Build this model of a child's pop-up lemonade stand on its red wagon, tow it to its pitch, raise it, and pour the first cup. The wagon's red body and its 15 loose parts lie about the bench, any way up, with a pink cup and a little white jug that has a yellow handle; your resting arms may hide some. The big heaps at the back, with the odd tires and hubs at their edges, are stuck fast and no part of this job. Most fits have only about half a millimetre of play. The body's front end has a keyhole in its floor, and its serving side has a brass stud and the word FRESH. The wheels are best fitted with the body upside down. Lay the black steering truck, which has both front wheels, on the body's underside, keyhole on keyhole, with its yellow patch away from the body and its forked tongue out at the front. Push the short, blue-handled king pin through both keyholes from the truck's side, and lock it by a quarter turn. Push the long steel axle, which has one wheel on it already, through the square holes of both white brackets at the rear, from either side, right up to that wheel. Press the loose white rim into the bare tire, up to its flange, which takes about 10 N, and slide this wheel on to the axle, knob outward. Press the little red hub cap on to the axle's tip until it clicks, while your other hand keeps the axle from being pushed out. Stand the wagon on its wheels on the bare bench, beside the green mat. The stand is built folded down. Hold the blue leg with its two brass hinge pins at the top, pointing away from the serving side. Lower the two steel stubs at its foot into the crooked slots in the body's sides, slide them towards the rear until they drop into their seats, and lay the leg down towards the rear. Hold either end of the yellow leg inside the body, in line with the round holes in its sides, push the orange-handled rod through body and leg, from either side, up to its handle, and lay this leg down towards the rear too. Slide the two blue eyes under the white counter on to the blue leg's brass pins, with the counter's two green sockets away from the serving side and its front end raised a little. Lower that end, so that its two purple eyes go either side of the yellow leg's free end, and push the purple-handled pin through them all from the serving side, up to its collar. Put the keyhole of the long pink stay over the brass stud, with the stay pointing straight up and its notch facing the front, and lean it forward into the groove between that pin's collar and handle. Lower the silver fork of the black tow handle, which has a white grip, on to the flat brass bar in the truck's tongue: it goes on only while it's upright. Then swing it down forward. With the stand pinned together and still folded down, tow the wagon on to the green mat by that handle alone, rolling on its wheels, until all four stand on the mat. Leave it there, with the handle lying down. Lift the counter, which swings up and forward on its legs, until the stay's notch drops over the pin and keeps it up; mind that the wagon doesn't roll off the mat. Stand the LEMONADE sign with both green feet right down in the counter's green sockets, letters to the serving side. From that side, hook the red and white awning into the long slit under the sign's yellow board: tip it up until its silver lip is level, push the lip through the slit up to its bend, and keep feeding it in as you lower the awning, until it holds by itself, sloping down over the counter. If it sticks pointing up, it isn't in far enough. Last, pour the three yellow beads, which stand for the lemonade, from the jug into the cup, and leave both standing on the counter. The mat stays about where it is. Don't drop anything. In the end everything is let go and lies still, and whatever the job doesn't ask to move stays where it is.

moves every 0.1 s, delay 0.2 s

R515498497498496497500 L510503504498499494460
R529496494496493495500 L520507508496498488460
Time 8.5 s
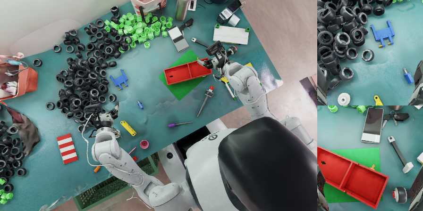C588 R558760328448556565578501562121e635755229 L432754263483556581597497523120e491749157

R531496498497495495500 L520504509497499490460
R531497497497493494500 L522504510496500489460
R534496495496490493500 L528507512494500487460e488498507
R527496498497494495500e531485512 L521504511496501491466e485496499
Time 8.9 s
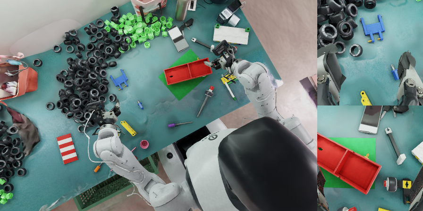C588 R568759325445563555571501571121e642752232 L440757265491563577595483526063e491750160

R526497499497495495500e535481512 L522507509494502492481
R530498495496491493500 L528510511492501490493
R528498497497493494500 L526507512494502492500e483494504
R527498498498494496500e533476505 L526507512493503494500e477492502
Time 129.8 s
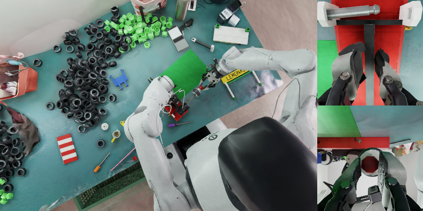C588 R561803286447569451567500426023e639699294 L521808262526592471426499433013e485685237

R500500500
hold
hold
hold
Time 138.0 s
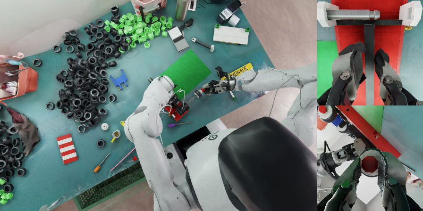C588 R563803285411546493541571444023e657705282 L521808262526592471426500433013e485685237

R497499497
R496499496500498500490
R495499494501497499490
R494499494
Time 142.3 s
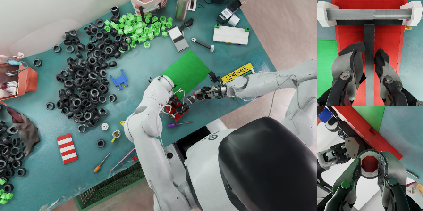C588 R552803277414551493547572448023e653706285 L521808262526592471426499433013e485685237

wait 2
R501500501
R503500502
R503499501500501499490
R503498499500503497490
R502498500
hold
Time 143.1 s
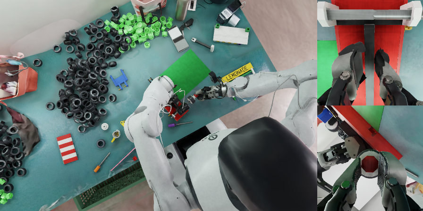C588 R553803276415553495547571447023e654706285 L521808262526592471426500433013e485685237

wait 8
R498500498
R496500496
R494499495500499501490
R494498492499498502490
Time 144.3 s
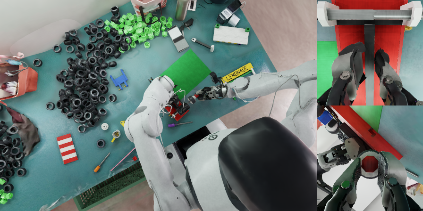C588 R553803276416553496547570447023e654706284 L521808262526592471426500433013e485685237

R494497490498499503490
R494497490498500502490
R492497489
R500500500500500500490
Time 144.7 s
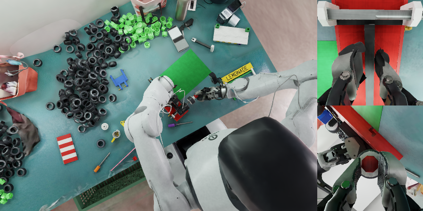C588 R553803275415552496546571446023e654706285 L521808261526592470426499433013e485685237

R500500500
hold
hold
hold
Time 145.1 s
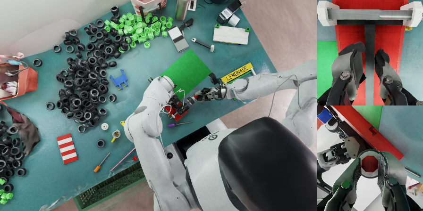C588 R552803275415552495546571446023e654706285 L521808261526592470426499433013e485685237

R499500499500500500514
R499500499500500500505
hold
hold
hold
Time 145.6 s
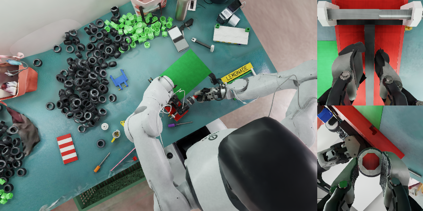C588 R552802275415552495546571446028e654706285 L521808261526592470426499433013e485685237

hold
hold
R500501500500500500473
R500500500500500500473
R500500500500500500479
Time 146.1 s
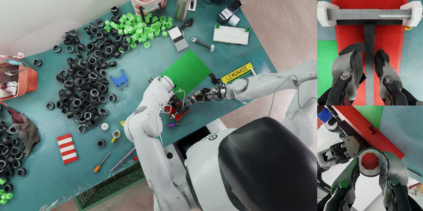C588 R552803275415552495546571446022e654706285 L521808262526592470426500433013e485685237

R500500500500500500479
R500500500500500500479
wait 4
R498500498
R496500496
R495500495
R496496491499498501490
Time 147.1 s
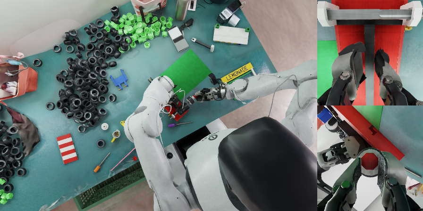C588 R552803275415552496546571446022e653707285 L521808262526592470426499433013e485685237

R500500500500500500490
R500500500
hold
hold
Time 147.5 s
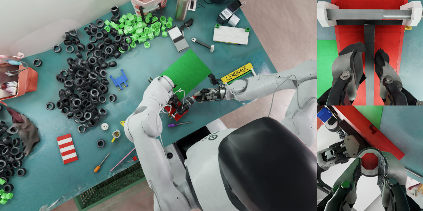C588 R551803274415552496546571447022e653707285 L521808262526592471426500433013e485685237

R500500500500500500508
hold
hold
hold
hold
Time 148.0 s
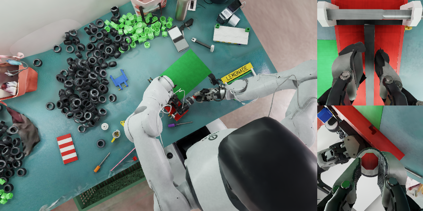C588 R551803274415552496546571447023e653707285 L521808262526592471426500433013e485685237

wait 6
R498500499
R496500497
R495500495
R495500494
R500500500500500500500
R500500500
hold
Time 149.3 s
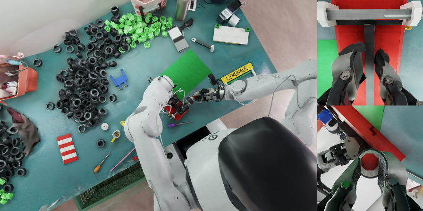C588 R550803274415552498545571447023e653707285 L521808262526592471426499433013e485685237

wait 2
R498500499
R497500498
R496500497
R496500496
R496499496
R497499496500500500508
R497499496
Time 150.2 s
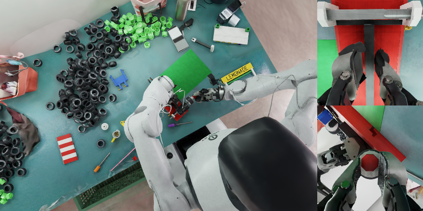C588 R550803274415553498545571447023e652707285 L521808262526592471426499433013e485685237

R497499496
R497499496
R498499496
R498499496
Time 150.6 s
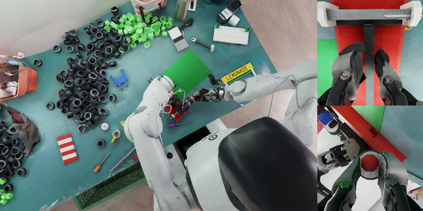C588 R550803274415553499545571446024e652707285 L521808262526592471426499433013e485685237

R498499496
R498499496
R498499496
R498499496
R498499496
R499497496
R500496497
R500497499
R499498499
R498498498 L498500500
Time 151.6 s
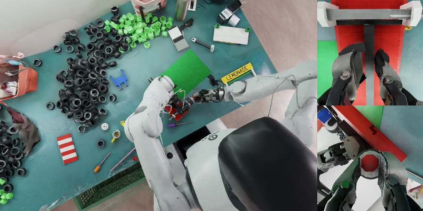C588 R550803273415553498546571446024e652707285 L521808262526592471426500433013e485685237

R497498497 L498500500
R496498497
R495498496
R495498496
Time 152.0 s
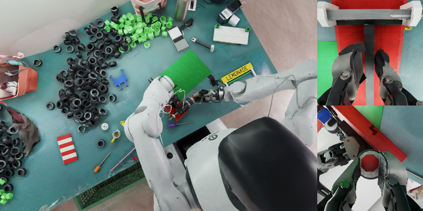C588 R549803273415553498546571446024e652707285 L521808262526592471426500433013e485685237

R495498496
R495498496
R495498496
R496498496
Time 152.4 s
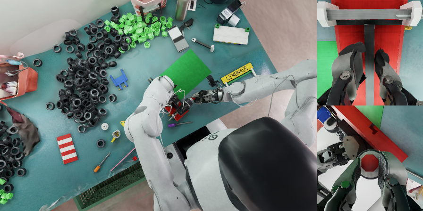C588 R548803272415553498546571447024e651708285 L521808262526592470426500433013e485685237

R496498496
R495498496
R495498495
R497498497
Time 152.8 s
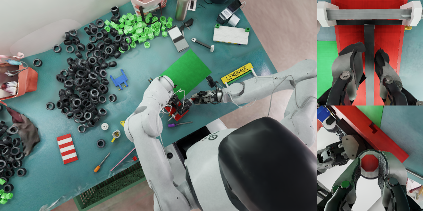C588 R547803271415553498546571447024e651708286 L521808262526592470426500433013e485685237

R498498498
R498498498
R498498498
R498498498
R498498498
R498498499
R499498499
R498499498
R497500498
R497501498
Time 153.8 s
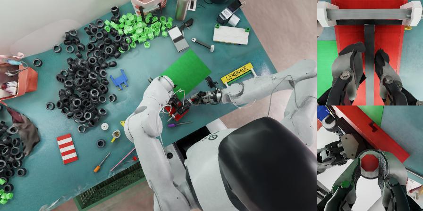C588 R546803270415553498546571447024e650709286 L521807262526592470426500433013e485685237

R498501499
R499501500
R499501500
R499501500
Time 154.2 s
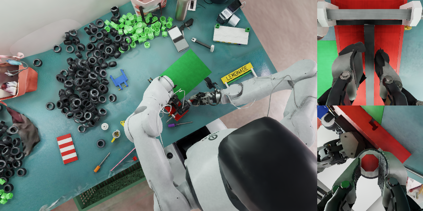C588 R545802269415552498545571447024e649709286 L521807262526592470426500433013e485685237

R499501499
R499501498
R498500498
R498500497
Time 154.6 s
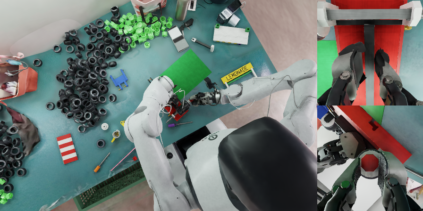C588 R545803269415553498545571447024e649710286 L521808262526592470426499433013e485685237

R498500497
R500500500
hold
hold
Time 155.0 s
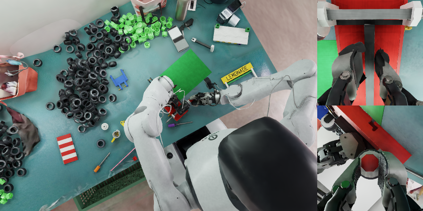C588 R544803269415553499545571447024e649710286 L520808262526592470426499433013e485685237

hold
R500500500500500500514 L501500500500500499514
R500500500500500500512 L501500500500500499514
R501502502500501499507 L501500500500500500511
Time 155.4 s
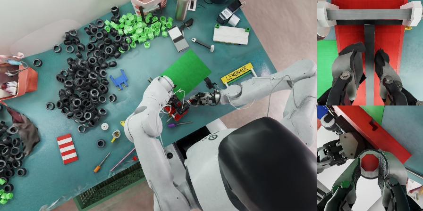C588 R544802268415552498545572447028e649710286 L521808262526592471426500433014e485685237

R502503502
R502502502
R502502501
R501502501
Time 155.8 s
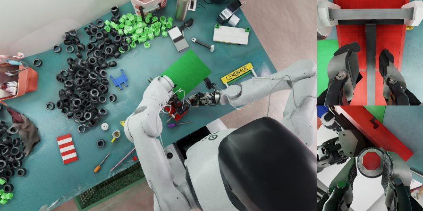C588 R544802268415552498545571447035e649710286 L521807262526592471426500433025e485685237

hold
hold
hold
hold
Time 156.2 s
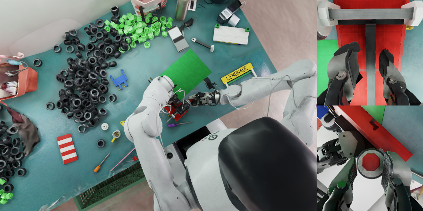C588 R544803269415553498545571446035e651708285 L521807262526592471426500433025e485683237

R517489501501499500500 L495484504
R533479503 L489468508
R530478511504496503515 L480466507503500502519
R520480516506492506515 L475471499504500503519
R516483519507492505509 L476474494503500503512
R514487518508492504500 L473476493503499504500
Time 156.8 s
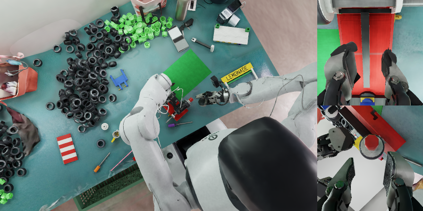C588 R555795271413549494546575453048e659702282 L515796262525593472426500433041e481674235

R510489516508491505500 L471479491504499504500e477475482
R509490515508491505500 L471480491504499503500e476477481
R508491513508491504500e506498495 L472487490504499503500
R506492512508490504500 L468495489505500504500
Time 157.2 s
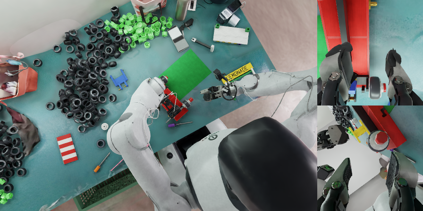C588 R560790276411544487546583467050e663699279 L503788259520595477426499432043e473664229

R506493510507490503500 L466498487504499504500
R506494510508490503500 L466498487504499504500
R505492512509490504500 L465499487505499505500
R505492511508491503500 L466499487505499504500e480494479
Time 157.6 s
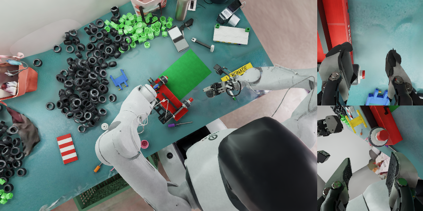C588 R563787280412542478545588483050e664698279 L490786254514598483426499432043e466659223

R505492510508490502500 L467499487504499504500e480495478
R505492510508489502500 L467499487504499504500
R504492511508490503500 L468499487504499504500
R504492511509490502500 L467499487505499504500
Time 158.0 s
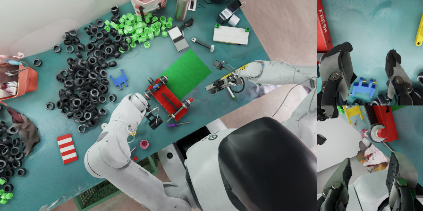C588 R565785283414541470544590500050e664697280 L476787249508599490427499432043e459656215

R505492510509490501500 L466499487505499504500
R504491511509490502500 L466499486504499504500
R505492511509490501500 L466499487504499504500
R505492511509490500500 L466499487504499504500
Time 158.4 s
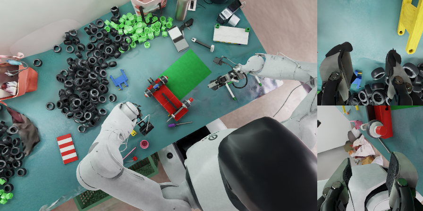C588 R568782286418543462540590517050e663695281 L462787243502600497427499431043e455654208

R505492510508490500500 L467499487505498504500e487499477
R505492510509490500500 L467499487505498504500e487500476
R505492511509490500500 L467499486504499504500
R504491511509490500500 L466499487504499504500
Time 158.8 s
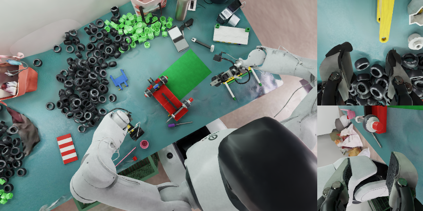C588 R570780289424548457538587531050e662694281 L450787239497600502428499431043e451653201

R505492511509490499500e500499500 L466503487505499504500
R505491510509490498500e501499499 L465507488505499504500
R505492510509491498500 L467508487504498504500
R506493509509491498500 L468511487504498504500
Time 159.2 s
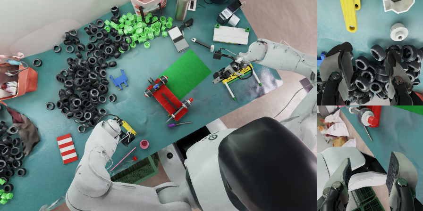C588 R573777293432556452533581549050e662693282 L435788233490599510428500431043e447654193

R505491510509491498500 L468514487503499503500
R505491510509491498500 L469516487503499503500
R506490512512489497500 L481509492502499502500
R507489513514487496500 L494503495
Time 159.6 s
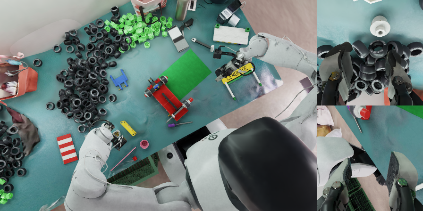C588 R576774296441564451528573562050e662691282 L423793229485598515429500430043e444657190

R507487514514487495500
R507487514514488494500 L498500501
R507487515515489493500 L498500501
R507487514515489493500
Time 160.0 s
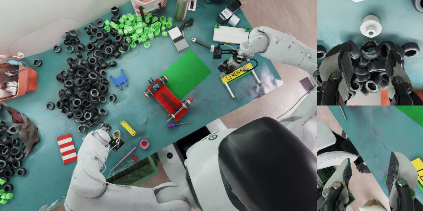C588 R581771301456578456521557579050e662688283 L421794228485598515429500429043e444659189

R508487514515489493500
R508487514515490492500
R508487515515492491500
R508487515515492491500
